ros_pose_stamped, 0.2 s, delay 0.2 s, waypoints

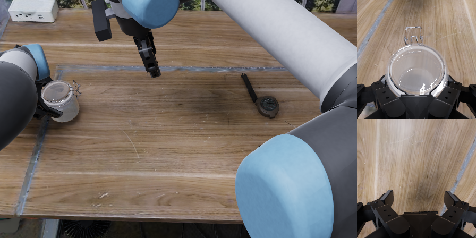R 578 201 238, 5 -20 -98, 98 21 1, 85. L 587 452 72, 10 -72 -69, -99 -13 -1, 76. Camera -35 134 869, 58 1 -81, 1 -100 0
right_pose: {position: {x: 0.5784, y: 0.2008, z: 0.2381}, orientation: {x: 0.625, y: 0.774, z: -0.062, w: 0.081}}
right_gripper: {position: 0.0848}
left_pose: {position: {x: 0.5866, y: 0.4525, z: 0.0716}, orientation: {x: 0.690, y: -0.608, z: 0.297, w: 0.257}}
left_gripper: {position: 0.0764}

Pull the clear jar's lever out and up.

right_pose: {position: {x: 0.5821, y: 0.1870, z: 0.2423}, orientation: {x: 0.626, y: 0.773, z: -0.064, w: 0.081}}
right_gripper: {position: 0.0850}
left_pose: {position: {x: 0.5873, y: 0.4614, z: 0.0433}, orientation: {x: 0.689, y: -0.605, z: 0.300, w: 0.261}}
left_gripper: {position: 0.0600}
